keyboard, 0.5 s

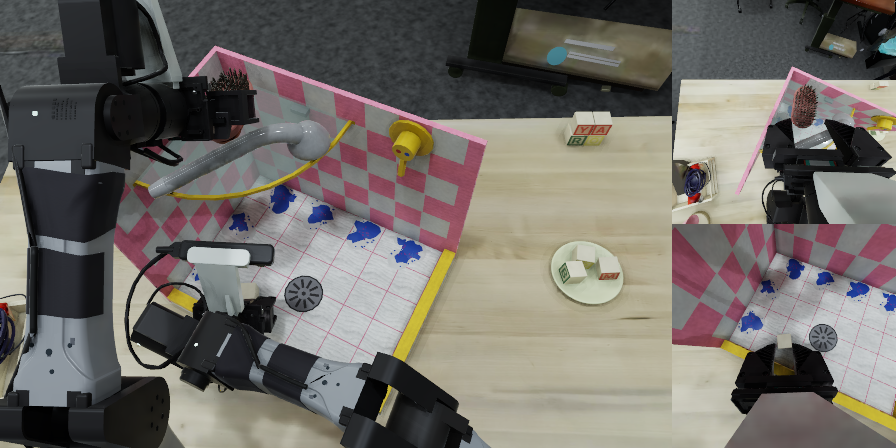R -210 805 322, 3 71 71, 100 2 -6, 34. L -197 493 454, 16 72 68, 99 -11 -12, 73. Camera 843, -7 87 49, 100 7 0

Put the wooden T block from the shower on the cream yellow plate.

R> r2 x16 L> x1
